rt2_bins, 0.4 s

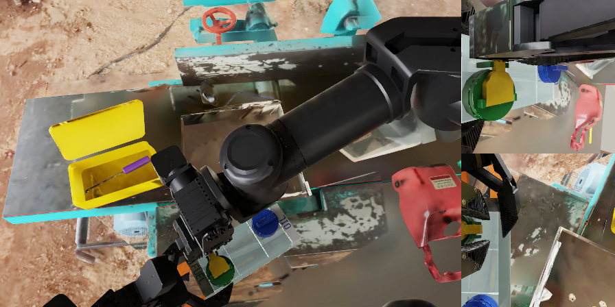R 332 -5 85, 1 0 -100, 3 -100 0, 29. L 305 -25 32, 3 -87 -50, -100 -3 0, 86. Camera 173 34 757, 42 -23 -88, -48 -88 0

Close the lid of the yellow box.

0 126 118 155 129 123 138 175 127 142 136 132 130 127 0
